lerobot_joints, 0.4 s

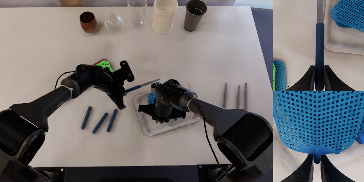R joints 41 104 -58 9 54 42, 216 -100 40, -12 3 -99, -16 -99 -1, 9. L joints -32 104 -67 -24 41 53, 312 39 82, 12 -37 -92, -93 -37 2, 13. Camera 2 -7 858, 38 -1 -93, -1 -100 0
{"right_j1.pos": 40.6, "right_j2.pos": 103.8, "right_j3.pos": -58.1, "right_j4.pos": 8.5, "right_j5.pos": 54.1, "right_j6.pos": 42.0, "right_grip.pos": 9, "left_j1.pos": -31.6, "left_j2.pos": 104.2, "left_j3.pos": -67.2, "left_j4.pos": -24.2, "left_j5.pos": 41.1, "left_j6.pos": 52.9, "left_grip.pos": 13}

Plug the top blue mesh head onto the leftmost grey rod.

{"right_j1.pos": 20.7, "right_j2.pos": 101.3, "right_j3.pos": -62.3, "right_j4.pos": 10.6, "right_j5.pos": 54.9, "right_j6.pos": 54.4, "right_grip.pos": 0, "left_j1.pos": -31.6, "left_j2.pos": 104.2, "left_j3.pos": -67.2, "left_j4.pos": -24.2, "left_j5.pos": 41.1, "left_j6.pos": 52.9, "left_grip.pos": 0}
